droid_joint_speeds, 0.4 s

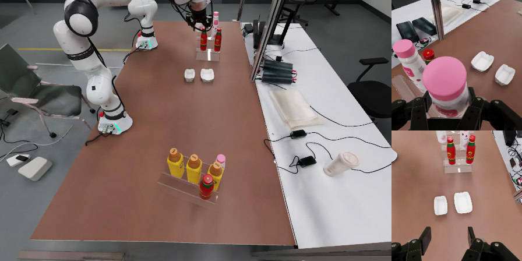R joints 14 -3 8 -98 29 108 -67, 520 -194 484, 6 52 -85, 99 -11 0, 62. L joints 110 50 -120 -150 27 156 21, 504 373 362, 46 -56 -69, -76 -66 2, 55. Camera 534 -1246 930, -2 59 -80, 100 4 0

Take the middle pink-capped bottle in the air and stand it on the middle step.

[0.00, 0.00, 0.00, 0.00, 0.00, 0.00, 0.00, 0.27, 0.02, -0.04, -0.02, 0.00, -0.04, 0.02, 0.02, 0.53]
